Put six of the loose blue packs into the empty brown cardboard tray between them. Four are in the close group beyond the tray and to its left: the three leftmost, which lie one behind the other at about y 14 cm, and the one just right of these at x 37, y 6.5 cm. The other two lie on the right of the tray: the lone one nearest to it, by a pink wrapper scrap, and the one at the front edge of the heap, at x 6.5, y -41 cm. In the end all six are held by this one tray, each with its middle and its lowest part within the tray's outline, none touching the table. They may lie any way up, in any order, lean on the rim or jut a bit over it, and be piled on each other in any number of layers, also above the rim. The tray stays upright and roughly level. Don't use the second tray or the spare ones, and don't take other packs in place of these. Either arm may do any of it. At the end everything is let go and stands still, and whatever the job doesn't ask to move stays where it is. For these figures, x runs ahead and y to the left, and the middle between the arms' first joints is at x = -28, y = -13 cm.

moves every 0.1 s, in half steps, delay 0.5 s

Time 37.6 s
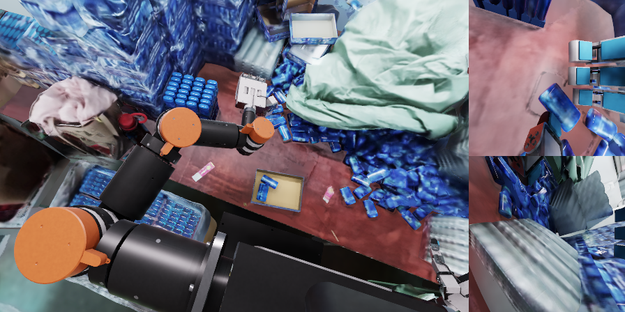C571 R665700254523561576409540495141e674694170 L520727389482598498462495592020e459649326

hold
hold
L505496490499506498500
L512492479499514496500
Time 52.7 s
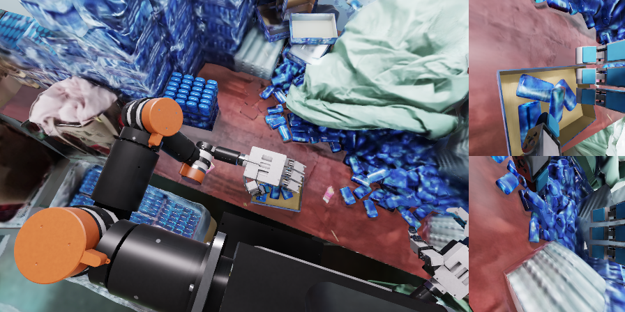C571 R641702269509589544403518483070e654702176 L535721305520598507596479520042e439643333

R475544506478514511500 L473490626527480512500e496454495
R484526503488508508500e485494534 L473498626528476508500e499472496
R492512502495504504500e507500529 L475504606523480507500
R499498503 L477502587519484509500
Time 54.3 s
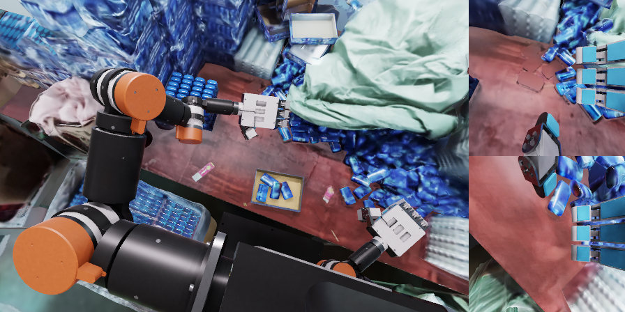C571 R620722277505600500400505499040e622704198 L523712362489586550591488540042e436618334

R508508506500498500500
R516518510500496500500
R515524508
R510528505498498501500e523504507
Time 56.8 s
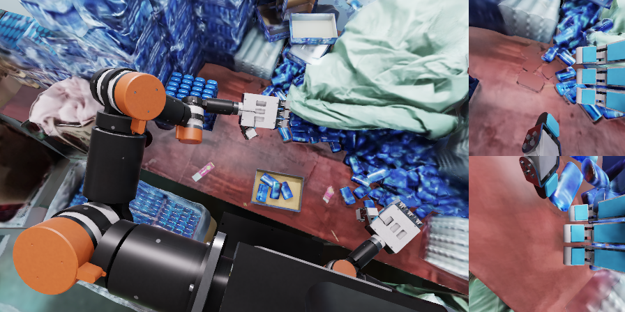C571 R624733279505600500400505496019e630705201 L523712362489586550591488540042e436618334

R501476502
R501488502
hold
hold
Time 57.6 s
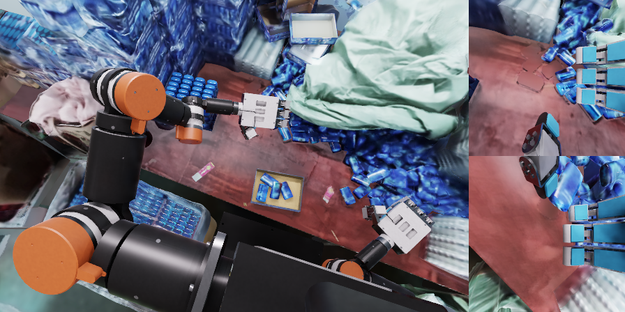C571 R624722279505600500400505496019e630705205 L523712362489586550591488540042e436618334

R447492517510462499500
R435488520512450498500
R426486525514440498500
R428482525513436496500
R432480523513436494500
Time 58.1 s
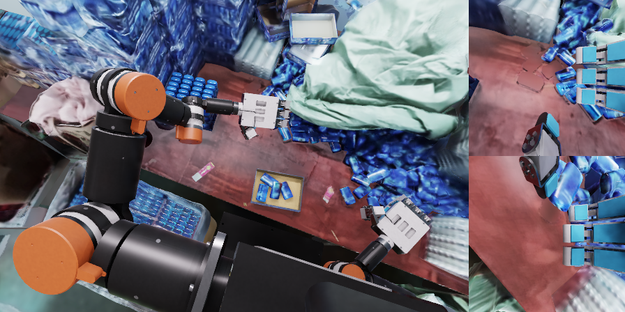C571 R620721281504600503401505484019e634705204 L523712362489586550591488540042e436618334

R434478523513436496500
R436478522511438496500
R436480524511438494500
R433480525512436492500
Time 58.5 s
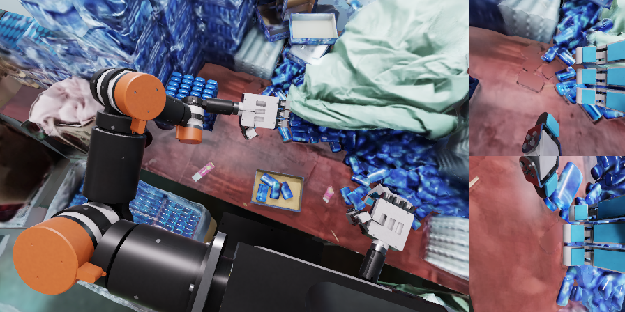C571 R604718286501599515417509445019e646704203 L523712362489586550591488540042e436618334

R427482527512438492500e560450557
R423486528514438491500e541444569
R413494531516442491500
R406502536515446489500
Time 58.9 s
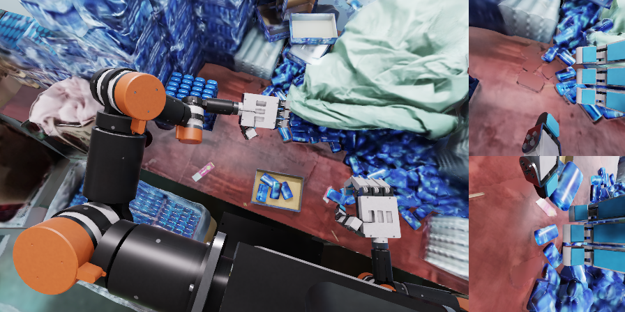C571 R587713291493597523453517413019e664698210 L523712362489586550591488540042e436618334

R392510536517450488500
R386516536519454488500
R390524530517460488500
R398530528517468488500e393470559
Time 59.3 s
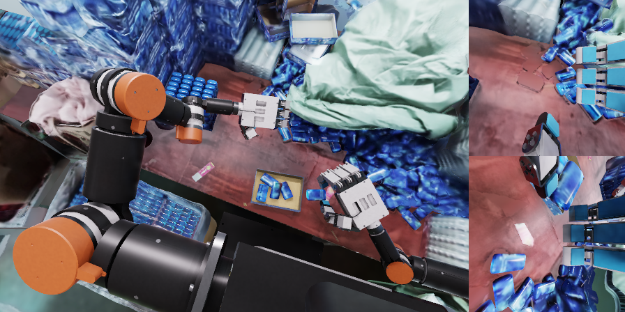C571 R569710296486595527499527404020e672686226 L523712362489586550591488540042e436618334

R436540516510482493500e422504518
R475548506504492499500
R492542500
R497530499
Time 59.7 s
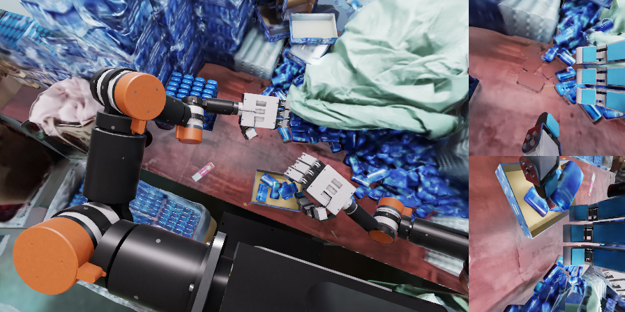C571 R545714303482593531534536413020e660675246 L523712362489586550591488540042e436618334

R499518498
R499512498
R500508500e501514489
R500504500e501512491
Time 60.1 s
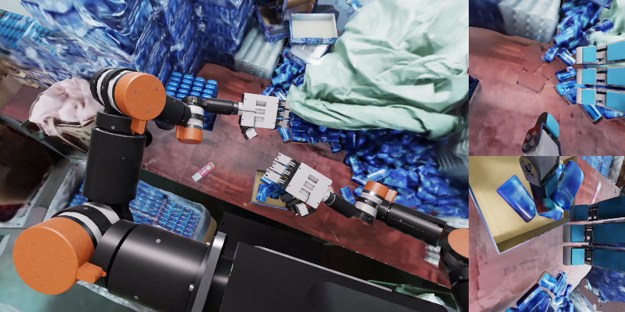C571 R537723305481592534543539418020e647674251 L523712362489586550591488540042e436618334

hold
hold
hold
hold
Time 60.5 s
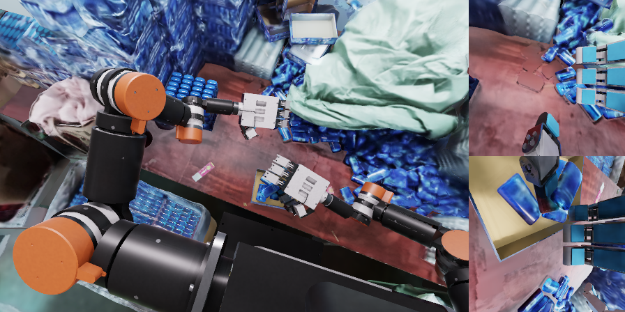C571 R536725305481592534543539419020e645676250 L523712362489586550591488540042e436618334

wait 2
R502498499499502498516
R502492499499502498516
R501490502500500500513
R501490502500500500508
R502482499
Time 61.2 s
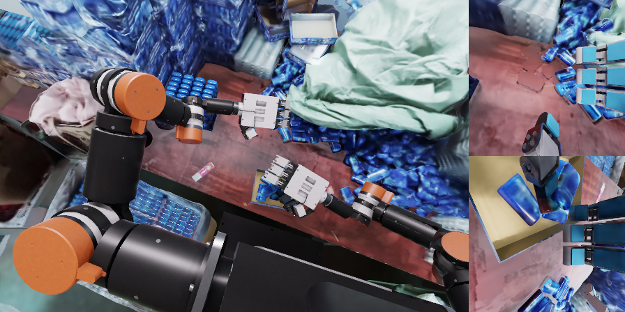C571 R536725305481592534543539419020e645677249 L523712362489586550591488540042e436618334

R502474499
R526458496491498492505e552478505
R551444490483496485505e578454509
R589444489481498479509
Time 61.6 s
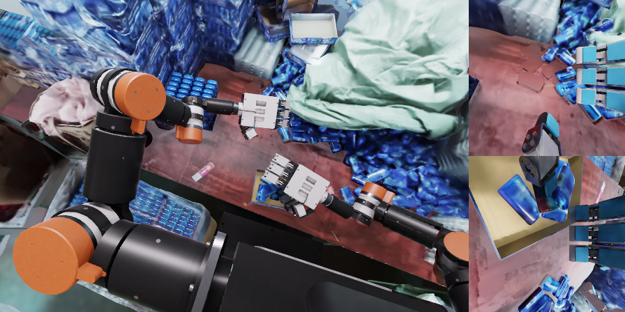C571 R536723305482592534543538418036e648676250 L523712362489586550591488540042e436618334

R616454482479498473508
R629472485494508473512
R633486490509518476510
R624508482514526483512e577592379
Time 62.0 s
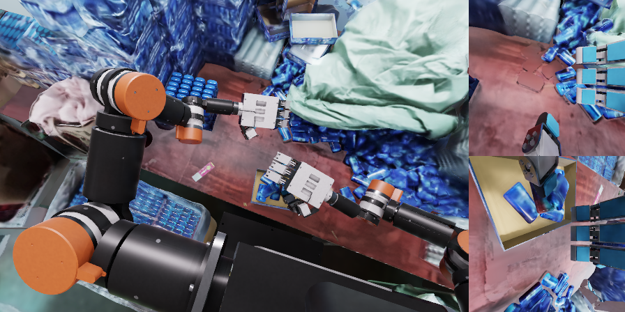C571 R540717303486595529545532417039e655672250 L523712362489586550591488540042e436618334

R620520483520532483509
R615532480514536479508
R610538476509534476505
R594534473501530477500
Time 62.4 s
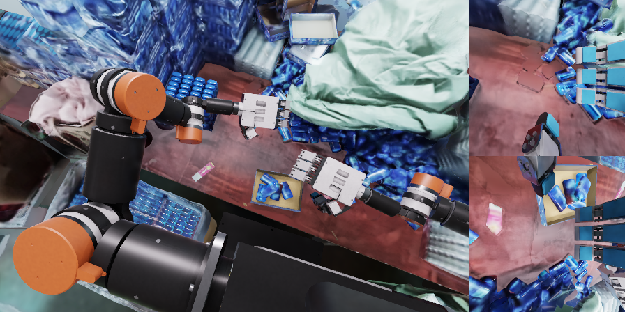C571 R568709299508597522546516412053e676666242 L523712362489586550591488540042e436618334

R582530474496526474500e437570407
R553518483497516482500e445548440
R527512487496510493500
R513504496499504496500
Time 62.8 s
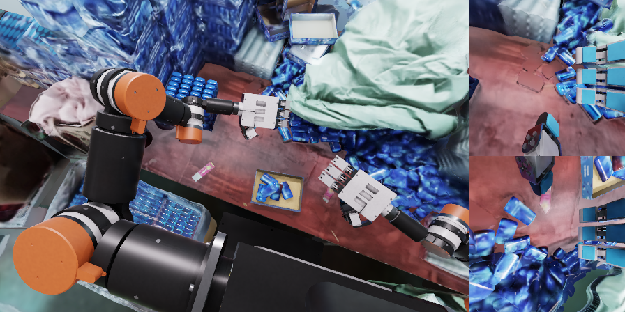C571 R594715296531590530527522406063e681687214 L523712362489586550591488540042e436618334

hold
hold
hold
hold
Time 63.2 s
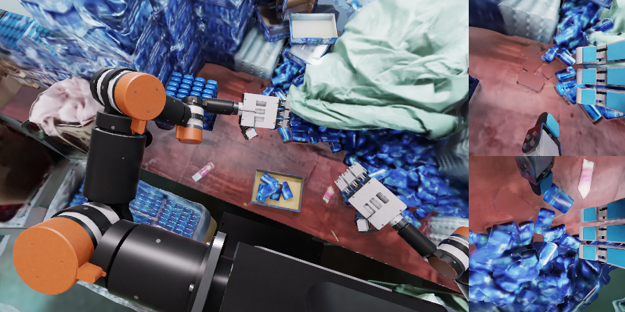C571 R607719292548585523517517403064e673698199 L523712362489586550591488540042e436618334

R495510506500502500500
R492520513
R491526511
R496530508498502501500e481510491
R499526503e479512488
R497520499
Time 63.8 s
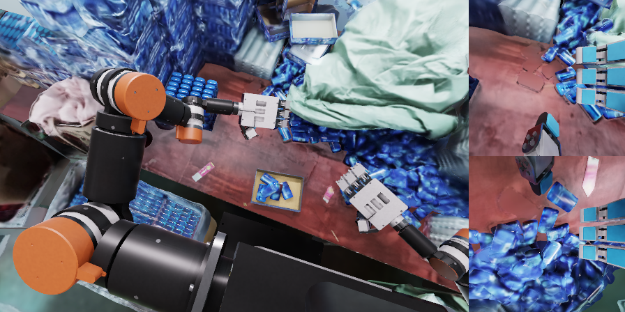C571 R607720293548585522516517403064e672699198 L523712362489586550591488540042e436618334

R500516500
R500514500
R500512500
R499508498
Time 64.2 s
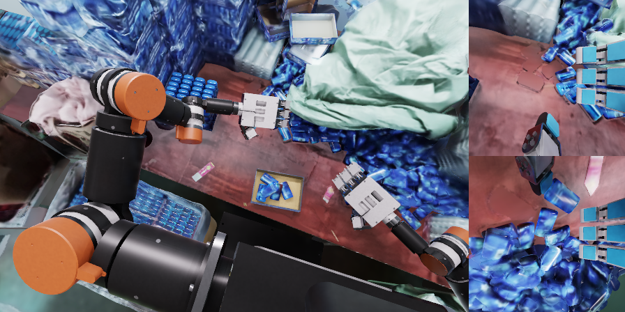C571 R606726295548585521515516402064e669700197 L523712362489586550591488540042e436618334

R499506498e491506492
R500506500e489506493
R498504501500500500494
R499502503500500500494
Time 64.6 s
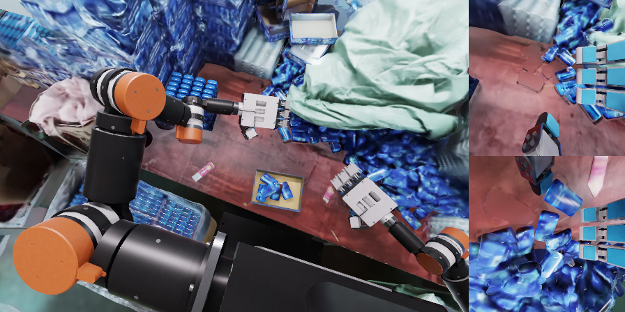C571 R605729295548585521515516402064e668701196 L523712362489586550591488540042e436618334

R499502504500500500493
R497502505
R499500503500500500484
R500500500500500500485
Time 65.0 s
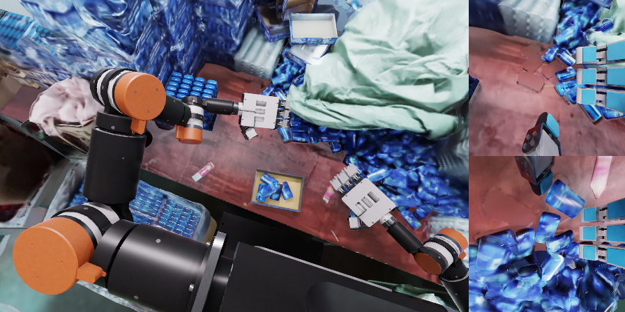C571 R605730295548585521515516402064e668701196 L523712362489586550591488540042e436618334

R500498500
R500496500
R500480500
R500468500
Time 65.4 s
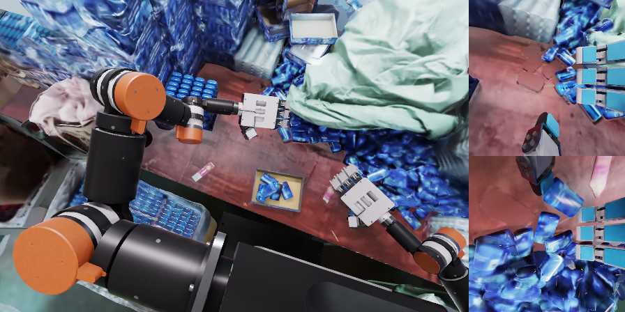C571 R605730295548585521515516402044e667701196 L523712362489586550591488540042e436618334

R499460503
R499456503
R499464503e479508507
R500476500e479508500
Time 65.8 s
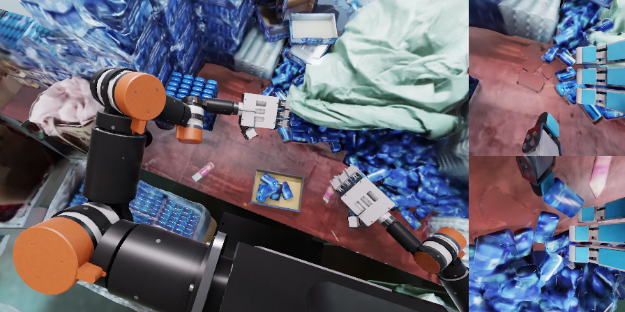C571 R605729295549585521515516402043e667701196 L523712362489586550591488540042e436618334

R497488499
hold
hold
hold
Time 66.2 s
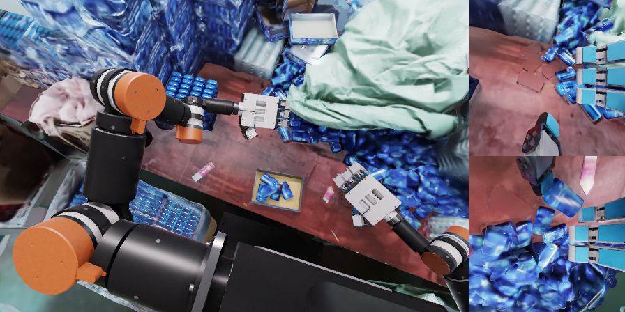C571 R605720296549584521515516402042e664702198 L523712362489586550591488540042e436618334

R489496499
R477492499501496502500
R448482500503492503500
R425476501505490503500
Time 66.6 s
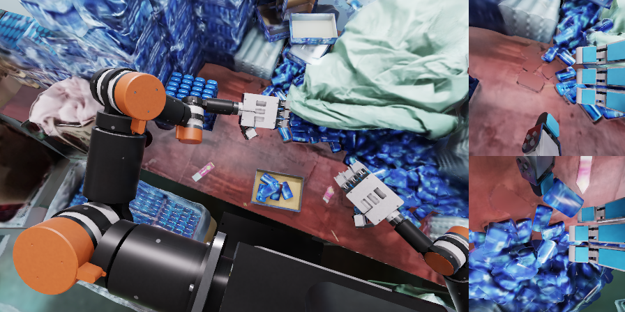C571 R605719295548585521515516402042e661703199 L523712362489586550591488540042e436618334

R396466501510490505500
R379462502513490508500e405514505
R372470505504484505500e405504530
R370480507496480499500
R379488515483474493500
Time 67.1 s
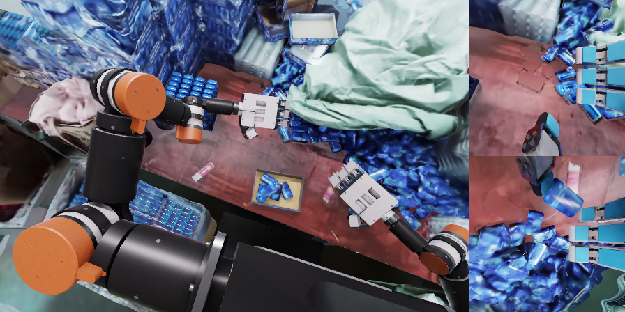C571 R595716295546585525519518404043e655704202 L523712362489586550591488540042e436618334

R386500519471470486500
R419510517477478488500e487438619
R451522511485486492500e514448584
R484530509493492492500
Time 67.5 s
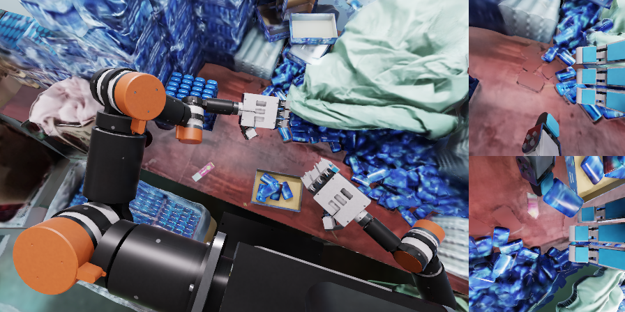C571 R568710297541585533529522407043e639703211 L523712362489586550591488540042e436618334

R495522504
R497518499
R499512498e527486519
R500506500e527484521
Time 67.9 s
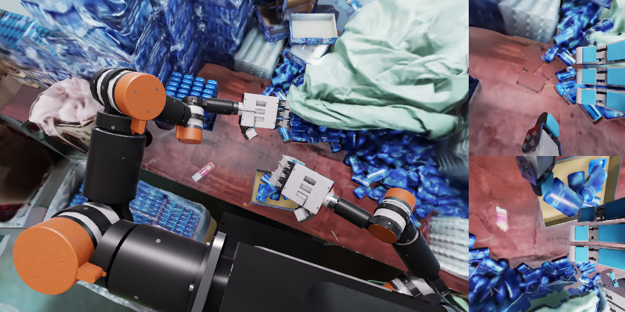C571 R550713299543587524546502411043e632695230 L523712362489586550591488540042e436618334

R506502505
hold
hold
R502502499
